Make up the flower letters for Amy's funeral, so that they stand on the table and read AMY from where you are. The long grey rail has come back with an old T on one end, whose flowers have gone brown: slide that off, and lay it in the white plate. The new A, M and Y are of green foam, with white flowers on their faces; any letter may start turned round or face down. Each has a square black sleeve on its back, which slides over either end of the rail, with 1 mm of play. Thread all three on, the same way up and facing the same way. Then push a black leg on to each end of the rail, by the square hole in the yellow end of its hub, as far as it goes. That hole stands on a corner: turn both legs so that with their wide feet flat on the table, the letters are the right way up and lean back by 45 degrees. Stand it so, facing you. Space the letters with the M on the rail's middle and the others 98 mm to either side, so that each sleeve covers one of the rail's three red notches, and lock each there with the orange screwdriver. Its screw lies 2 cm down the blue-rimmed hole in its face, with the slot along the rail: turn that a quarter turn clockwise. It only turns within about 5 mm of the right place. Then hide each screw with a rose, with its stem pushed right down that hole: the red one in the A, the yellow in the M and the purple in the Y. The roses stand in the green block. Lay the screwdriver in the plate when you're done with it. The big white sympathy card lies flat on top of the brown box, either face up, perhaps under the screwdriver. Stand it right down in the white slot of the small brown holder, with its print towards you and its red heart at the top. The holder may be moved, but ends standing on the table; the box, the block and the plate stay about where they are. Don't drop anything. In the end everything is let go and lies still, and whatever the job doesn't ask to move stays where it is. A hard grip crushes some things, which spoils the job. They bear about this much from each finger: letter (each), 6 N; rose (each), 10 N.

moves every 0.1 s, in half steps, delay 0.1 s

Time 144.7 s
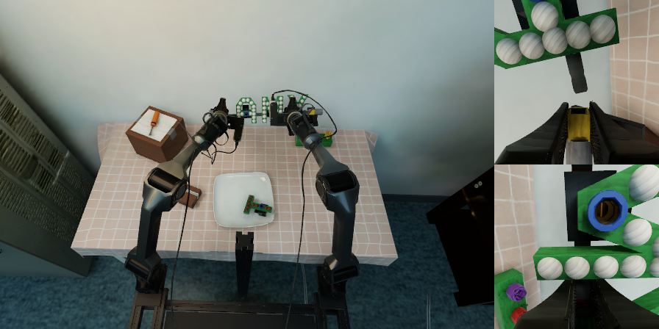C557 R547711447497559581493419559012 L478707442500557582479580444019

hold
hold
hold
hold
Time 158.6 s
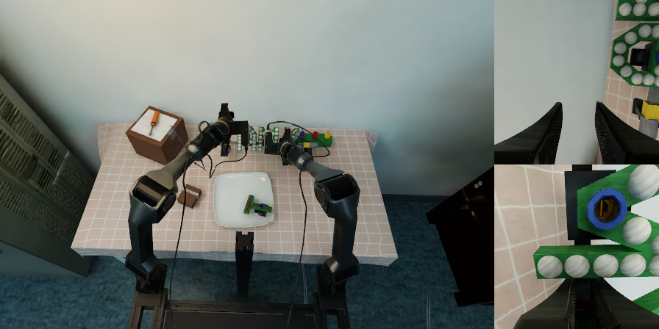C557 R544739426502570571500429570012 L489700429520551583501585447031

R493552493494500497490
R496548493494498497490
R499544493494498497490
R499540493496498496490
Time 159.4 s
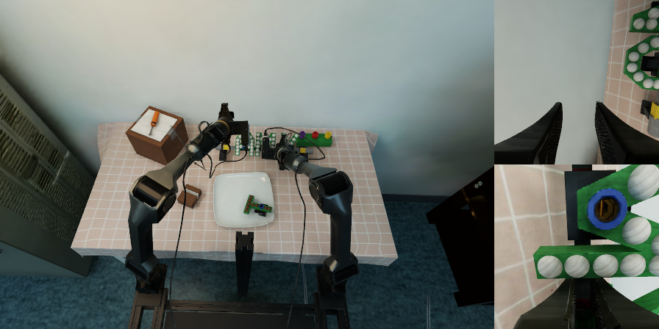C557 R542746426501571571501429571012 L489700429520551583501585447031

R505532490495498494490
R505534490496498493490
R508530490496500493490
R509524492497500494490
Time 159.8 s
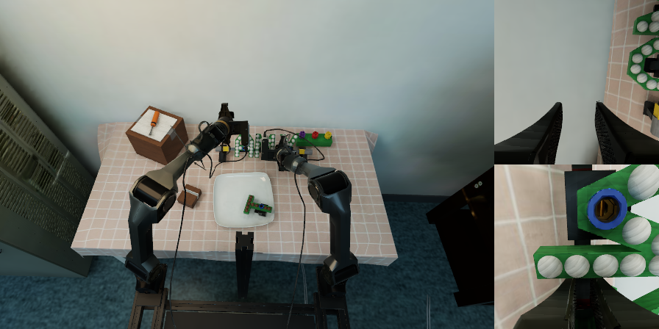C557 R542749426501571571500429571012 L489700429520551583501585447031

R508518490496500496490
R509516492496500496490
R509516492496500493490
R509516492496502493490
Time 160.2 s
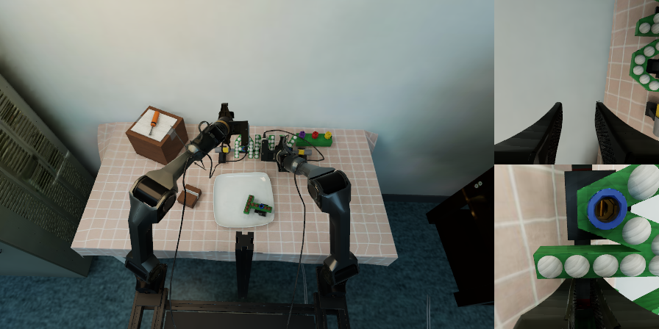C557 R541749425500571570499430571012 L489700429520551583501585447031

R510514493497502494490
R507512493
R507506496
R506500500
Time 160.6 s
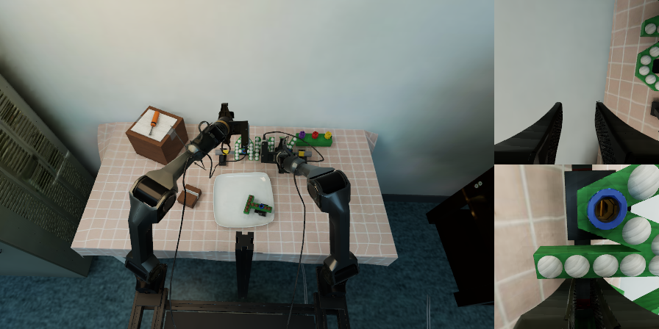C557 R542751424501572569499431572012 L489700429520551583501585447031

R504498502
hold
hold
hold
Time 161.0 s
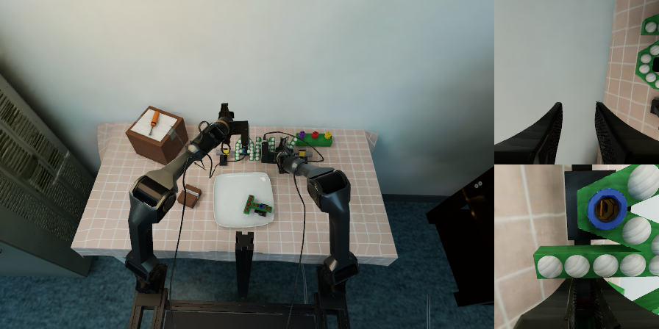C557 R542751424502572569499431572012 L489700429520551583501585447031

hold
R500500500500500500517
R500500500500500500517
R500500500500500500513
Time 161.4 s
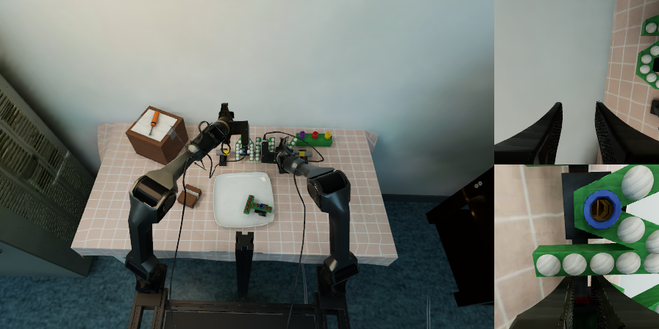C557 R542750425501571570500430571027 L489700429520551583501585447031

hold
R500506497
R500506497
R500506497
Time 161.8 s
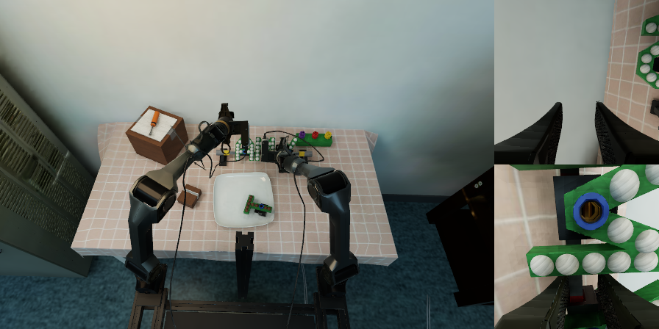C557 R542750425501571570500430571028 L489700429520551583501585447031

R501506499
R501506499
R501490483
R502474466
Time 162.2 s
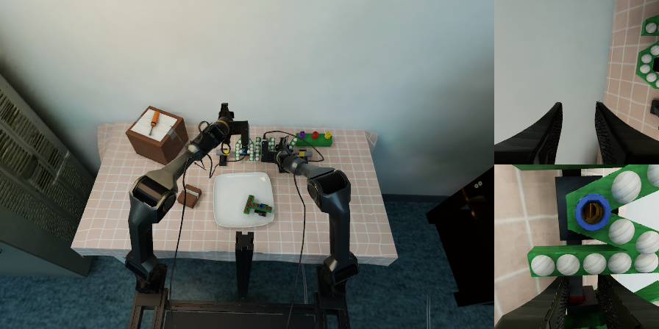C557 R542750424501571570499430571028 L489700429520551583501585447031

R502456449
R501444439
R503446441
R503452443
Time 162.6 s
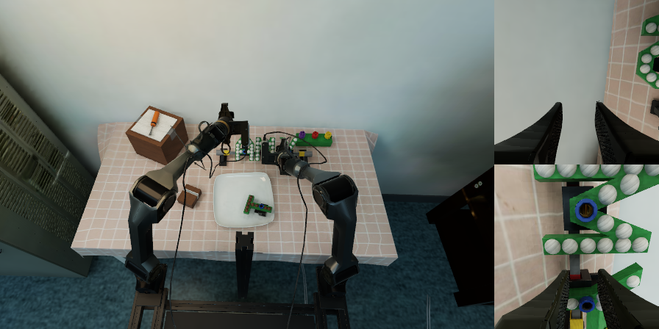C557 R541740416501571571497429571028 L489700429520551583501585447031

R503474462
R504490478
R505502490
R505504493
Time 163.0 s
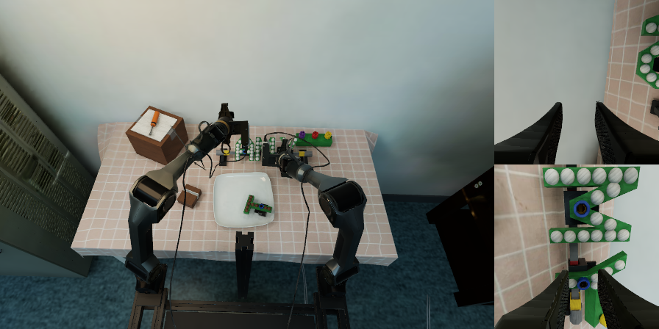C557 R542737412501571571498430571028 L489700429520551583501585447031

R503504494
R503504494
R503502497
hold
hold
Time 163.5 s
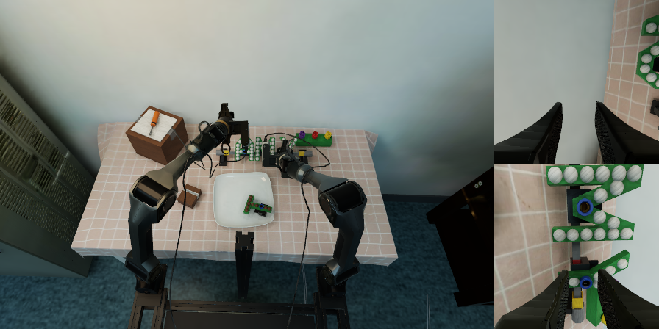C557 R542737412502571570499430571028 L489700429520551583501585447031

hold
L473504506495490494500
L446508515489480488500
L400516524481462476500
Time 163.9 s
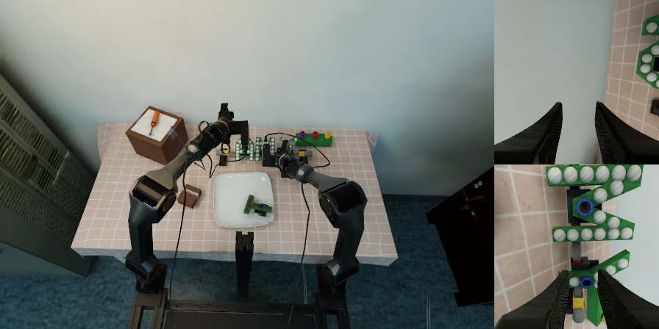C557 R542737411502571570499430571028 L485701431517553583507584446031

L363522528473450468500
L339524522468440459507
L331526516468436453507
L331520505470432446506
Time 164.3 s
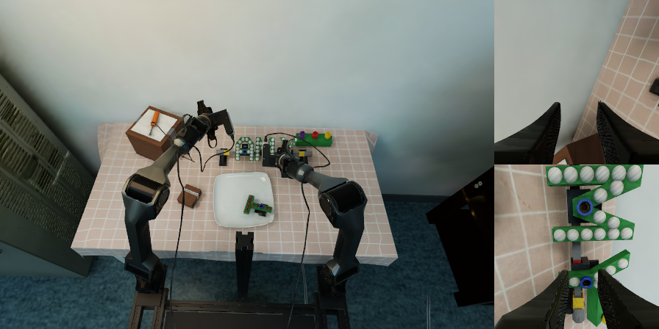C557 R542737411502571570499430571028 L461706434504562578537572441037

L333516498471432442500
L336510487473430438500
L338506480476430432500
L347498472481430428500
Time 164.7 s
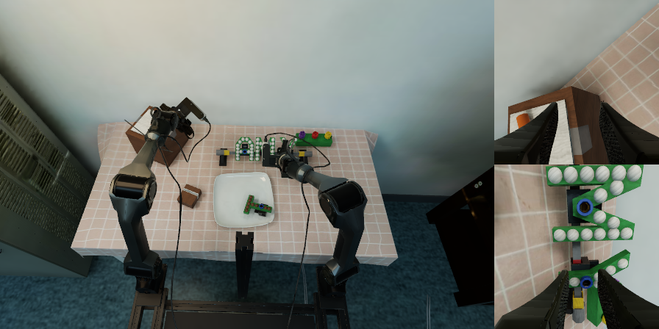C557 R542737411502571570499430571028 L432710432496573568578545456040

L354490468484432426500
L387484471490444436500
L415482472494456446500
L458486484497476467500
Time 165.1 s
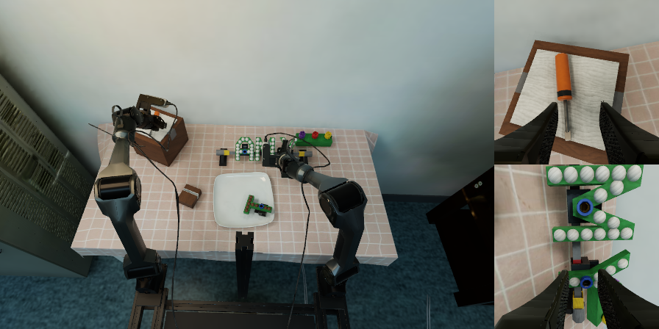C557 R542737411502571570499430571028 L409709426499579562599511487040

L488490492499490482500
L501490499500498492500
L504492499
L501492499
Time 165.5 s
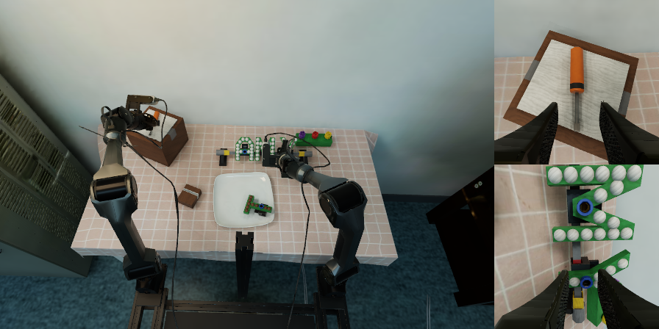C557 R542737411502571570499430571028 L408709425502579561600504491040

L501492499
L501494499
L501496499
hold
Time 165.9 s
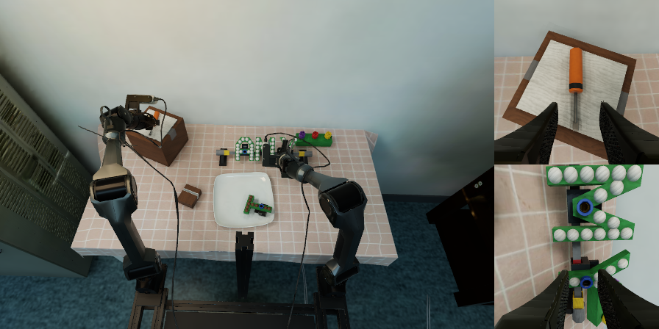C557 R542737411502571570499430571028 L408708425503579561600503492040

hold
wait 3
L499518520
L500536541497498500500
L499552555
